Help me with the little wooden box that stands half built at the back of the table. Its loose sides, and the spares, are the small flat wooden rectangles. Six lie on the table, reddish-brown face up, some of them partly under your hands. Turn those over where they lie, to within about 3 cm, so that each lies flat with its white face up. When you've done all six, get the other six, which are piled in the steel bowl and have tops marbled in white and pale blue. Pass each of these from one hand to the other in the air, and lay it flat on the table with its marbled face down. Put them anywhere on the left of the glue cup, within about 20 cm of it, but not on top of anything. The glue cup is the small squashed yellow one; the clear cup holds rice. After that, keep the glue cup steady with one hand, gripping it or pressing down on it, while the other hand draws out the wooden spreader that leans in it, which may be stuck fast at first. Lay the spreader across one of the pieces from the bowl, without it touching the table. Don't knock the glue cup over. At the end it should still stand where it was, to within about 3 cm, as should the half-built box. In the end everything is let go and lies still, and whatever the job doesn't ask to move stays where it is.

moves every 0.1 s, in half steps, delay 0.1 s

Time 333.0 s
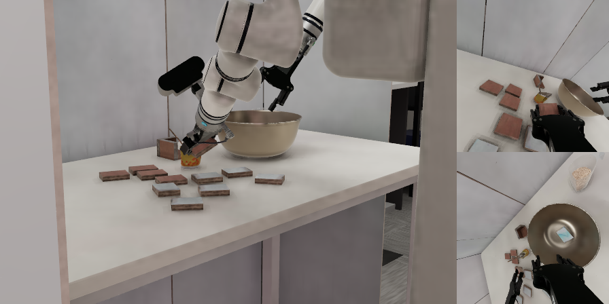C512 R519552619448585493580551530052e604489593 L483569575481553583581461544056e506506457

R516596569580442464500 L472542516457518535500
R504582537559454468500 L479532514466518527500e439470567
R499560517540468476500e467522474 L483524509474514520500e445468559
R495530506520482488500e479516481 L488518506484510513500
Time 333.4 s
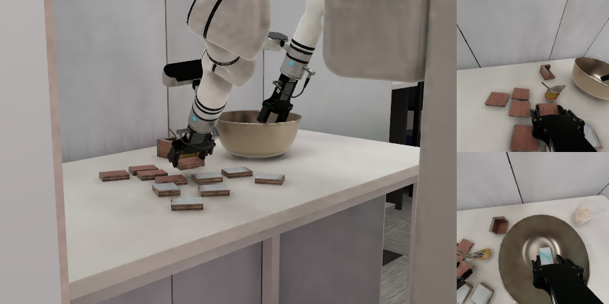C512 R522570631467592522568506573052e599490592 L477578577475569568591493541056e497503470

R497512495504496498500 L493518505492504507500
L499516502
L506510505
L508504503e492494507
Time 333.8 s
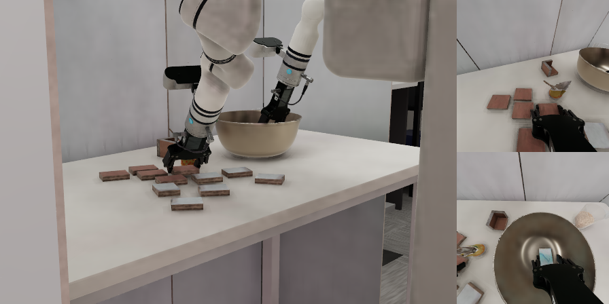C512 R522572631468591526564501577052e597492590 L475582577473572564592500539056e494501476

L506502502e491494505
hold
hold
hold
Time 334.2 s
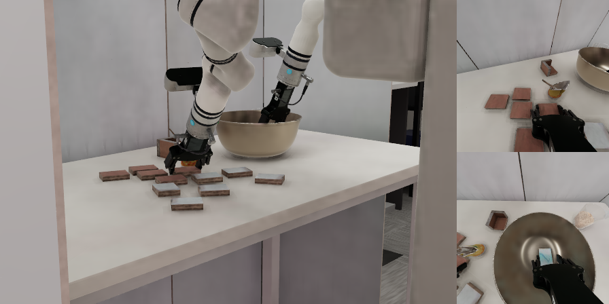C512 R522572631468591526564501577052e597492590 L476582578473572564592499539056e494500476

hold
R495504503 L500498500500502500514
R491508508 L500498500500502500506
R484518510 L500500500500500500505
R481526511
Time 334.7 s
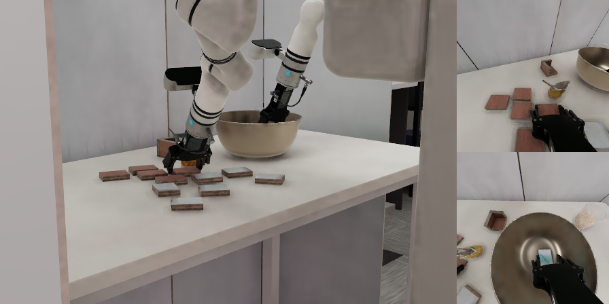C512 R521575633469591526564500576052e595492590 L476582578474572564592500538061e493500476

R488524503 L503490500
R493518499 L502480497503498500500
R496518499 L513460490521490486500e490502451
R497516498 L525448482538482472500e510514416
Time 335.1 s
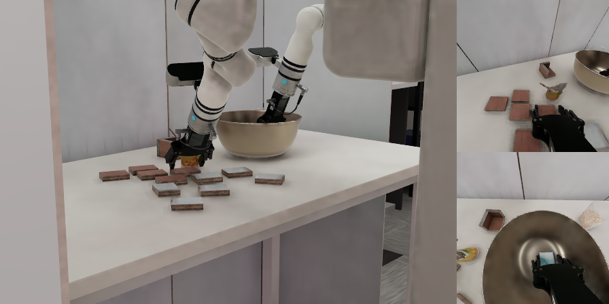C512 R519579634469591526565500576052e592492589 L478578578474570567592495540061e494501473

R497512498 L534446471546482462500
R498508499 L541444468553480453500
R498504499501500498494 L542446467555482447500
R498502499501500498494 L546446468553486443500
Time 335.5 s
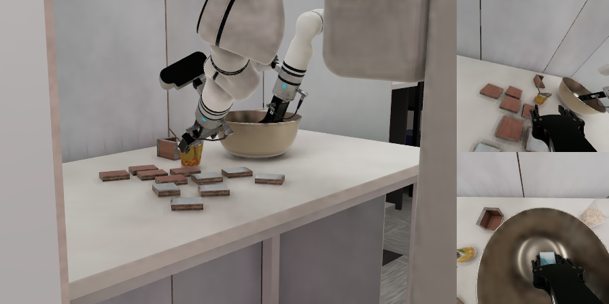C512 R519581634469591526565500576051e591492589 L485565574483548586578454542061e503505455

R498502499500498500488 L544446471549492445500
R500502500498500499488 L541444474546494445500
R500486500497502500488 L539446477542500447500
R500472500496504502488 L537450479540504450500
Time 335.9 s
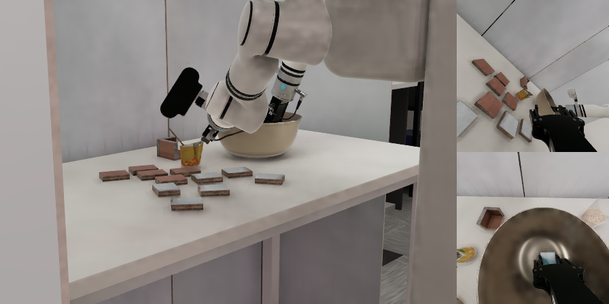C512 R519581633469591526565500576041e591492589 L495554569492520598549416521061e514506447

R497432490475522518494 L532456482535506456500
R498400480452540531494 L530458485531508461500
R496392461435550533494 L526464490525508469500
R491398431425554533504 L522472492520508475500
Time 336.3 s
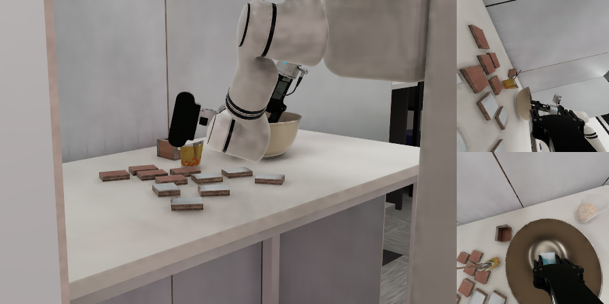C512 R517565629458590510577529557040e597490592 L501545565499498600521402498061e514507449

R482416404419552528500e513512490 L514480496512506484500
R479436391417546521500e503522477 L508488499506502492500
R473456376416540512500 L503494500
R474464379417536508500
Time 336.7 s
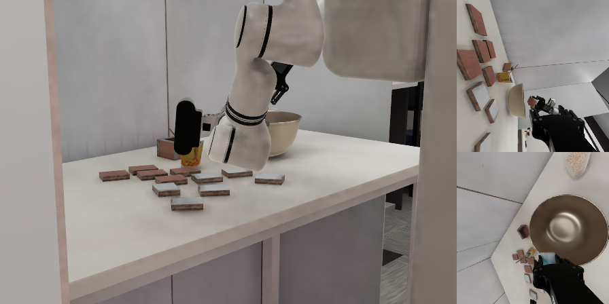C512 R513549611440578480580560497040e600492590 L504542564502490599511401490061e513507452

R474476385419530502500
R476484392422526499500 Le487498500
R476488402431520496500 Le484498500
R479492411437516496500
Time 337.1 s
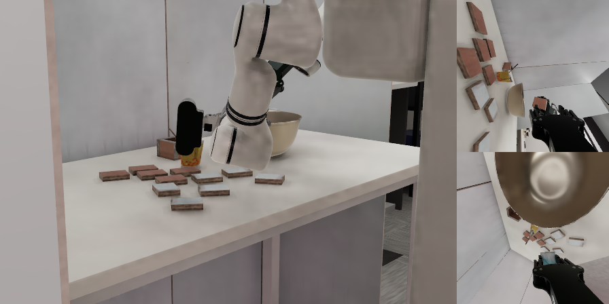C512 R509544588433558455573543447040e598497585 L504541564502490599510401489061e513507452

R483494428450510496500
R486496440458506495500
R487494464474504497500
R492496478486502499500
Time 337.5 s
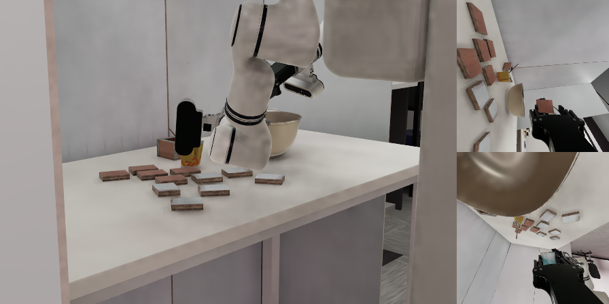C512 R506544575431544442570519431040e594499581 L504542564502490599510401489061e512507452

R495496491493502499500
R495496496
R497496500
hold
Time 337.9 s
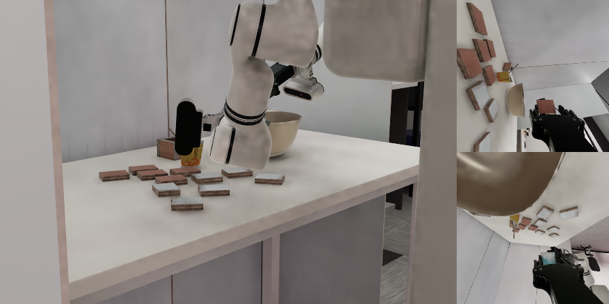C512 R505544573431542441569515429040e594499580 L504542564502490599510401490061e511507452

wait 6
L501500508
L502498514
L503496525
L502494532498500499500
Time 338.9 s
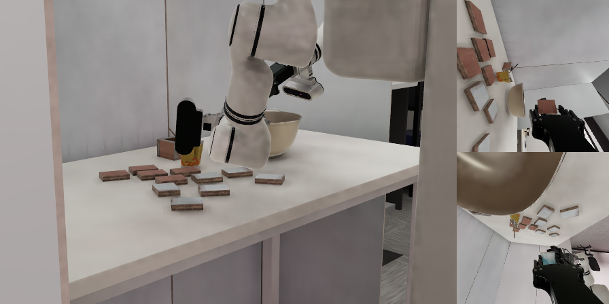C512 R505544573431541441569515429040e594499580 L504542566502490599510401490061e511507453

L503496531
L502496527
L501498518e488500516
L501498511e487498510
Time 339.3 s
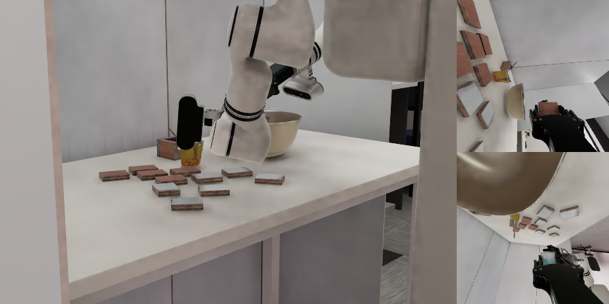C512 R505544573431541441569515429040e594499580 L504541572502491600510401491061e511507456

Re508496509 L500500503500502500494
Re510496510 L500500500500500500494
R502502504 L500500500500500500488
L500504500500500500488
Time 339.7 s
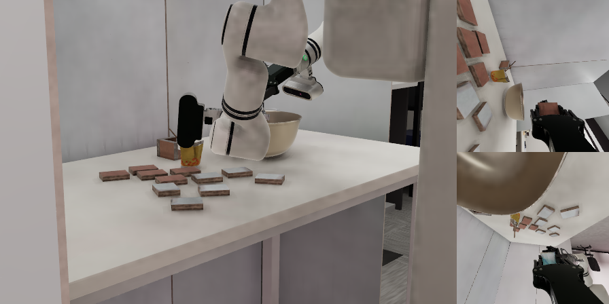C512 R505543573430541441569515429040e595499581 L505540573502490599510401490056e509507457

R501502498500500500517 L500502500500500500488
R500500500499500502517 L500502500498500499494
R504504508503500500512 L488506493496498505494
R508506516505500497500 L476512486491496511494
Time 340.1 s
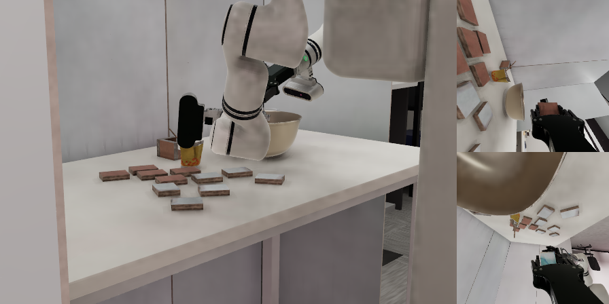C512 R505544573430541441569515429055e595499581 L504541573502491600511401491056e509507456

R489522530519508489507 L441538478474492536504
R470540540532514482507 L414560473459488557500
R456546542538514482500 L397574466449488567500
R452548541540514478500 L401576467445494569500
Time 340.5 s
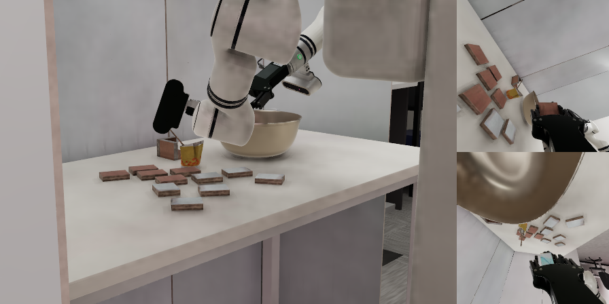C512 R501551582432559457565521427062e594499581 L489552568494517598546413518056e504504448

R450542537540514478500 L402574468443502565500
R451540535538512482500e471490505 L406570471444506560500
R457538532535508482500e467486509 L409560476447512557500
R461532536534508483500 L415554478449516551500
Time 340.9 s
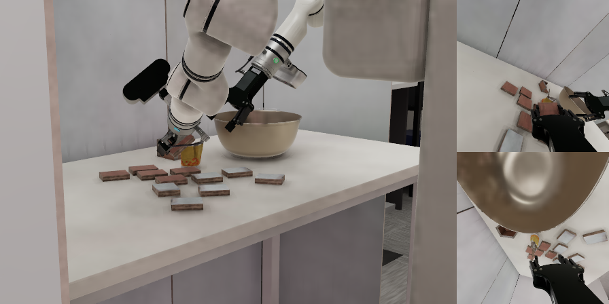C512 R493559588439576479561529427062e589498580 L471566562483546587575448542056e496499445

R467526525527506486500 L424546483454518545500
R472522513520504488500 L433542485459518539500
R483514509513502493500 L446534488466516529500
R489508501508500496500e489486514 L455524492473514522500
